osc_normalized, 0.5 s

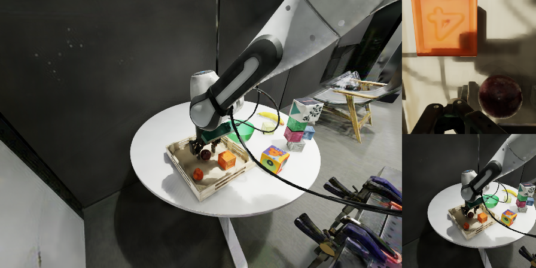R 665 205 33, -2 -1 -100, 5 100 -1, 76. Camera 277 484 476, 69 -45 -57, -57 -82 -4

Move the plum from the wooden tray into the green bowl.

[0.004, 0.001, -0.004, 0.000, 0.000, 0.000, -0.72]
